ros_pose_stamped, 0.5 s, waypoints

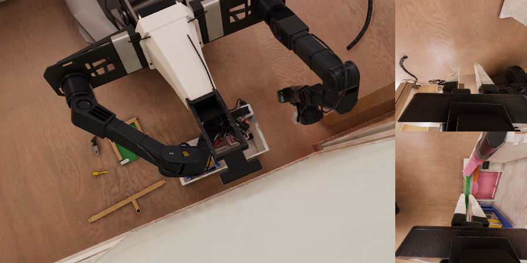R 169 89 173, 0 26 -97, 100 -4 -1, 7. L 166 327 219, -28 2 -96, -22 -98 4, 29. Camera 328 -115 1494, -13 6 -99, 42 91 0
right_pose: {position: {x: 0.1694, y: 0.0892, z: 0.1726}, orientation: {x: -0.715, y: -0.687, z: -0.089, w: 0.093}}
right_gripper: {position: 0.0068}
left_pose: {position: {x: 0.1663, y: 0.3266, z: 0.2188}, orientation: {x: 0.984, y: -0.111, z: -0.140, w: 0.006}}
left_gripper: {position: 0.0285}

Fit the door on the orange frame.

right_pose: {position: {x: 0.1698, y: 0.1000, z: 0.1717}, orientation: {x: -0.713, y: -0.689, z: -0.090, w: 0.089}}
right_gripper: {position: 0.0000}
left_pose: {position: {x: 0.1664, y: 0.3266, z: 0.2188}, orientation: {x: 0.984, y: -0.111, z: -0.141, w: 0.008}}
left_gripper: {position: 0.0287}
